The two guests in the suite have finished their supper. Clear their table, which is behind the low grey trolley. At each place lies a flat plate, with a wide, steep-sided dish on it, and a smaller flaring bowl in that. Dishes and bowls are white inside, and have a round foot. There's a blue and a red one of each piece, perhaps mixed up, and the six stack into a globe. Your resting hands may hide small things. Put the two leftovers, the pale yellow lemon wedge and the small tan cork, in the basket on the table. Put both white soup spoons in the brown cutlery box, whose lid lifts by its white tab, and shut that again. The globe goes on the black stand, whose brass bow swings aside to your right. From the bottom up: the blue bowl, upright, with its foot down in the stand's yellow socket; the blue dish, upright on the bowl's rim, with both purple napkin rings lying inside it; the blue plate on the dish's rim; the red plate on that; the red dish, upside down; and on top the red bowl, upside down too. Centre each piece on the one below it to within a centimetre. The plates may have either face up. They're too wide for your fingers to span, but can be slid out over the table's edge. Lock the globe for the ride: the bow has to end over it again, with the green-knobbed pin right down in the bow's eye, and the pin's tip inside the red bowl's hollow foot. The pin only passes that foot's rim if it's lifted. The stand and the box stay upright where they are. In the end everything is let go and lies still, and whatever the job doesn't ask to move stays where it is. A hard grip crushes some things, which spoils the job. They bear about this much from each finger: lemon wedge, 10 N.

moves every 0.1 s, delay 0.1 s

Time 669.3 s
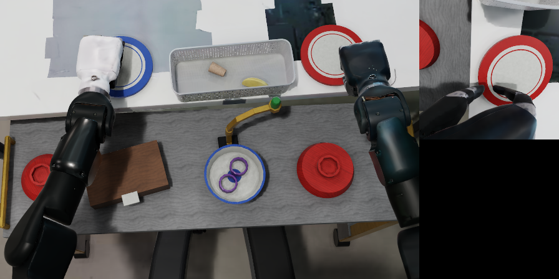C574 R567742362502599517490483598011e581708269 L452749363504599515513485598012e433712267

R490489527496507503500 L499504498
R491492517498504502500 L499504498e505504498
R495492511499503501500 L499504498e505504498
R498494506 L499504498
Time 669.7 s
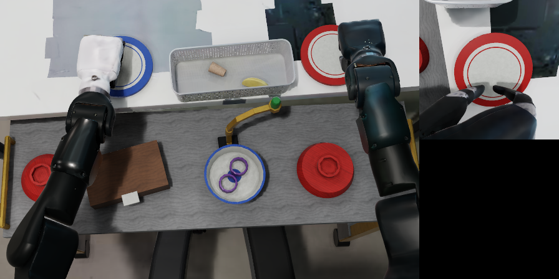C574 R564741367501599513494487599011e575702276 L452749363503599516514484598012e434712267

R500497503 L498503498
R500498501 L498503498
L498503498
L498503499
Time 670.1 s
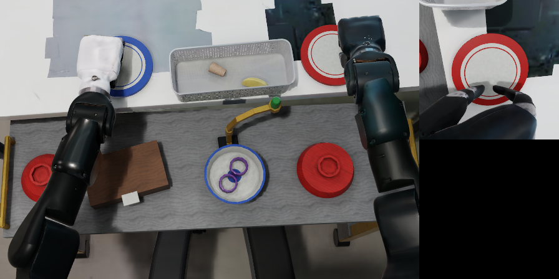C574 R564740368501599513495487599011e574701277 L452749363503599516514484598012e434712267

L498503499
L498503498
L498503499
L498503499
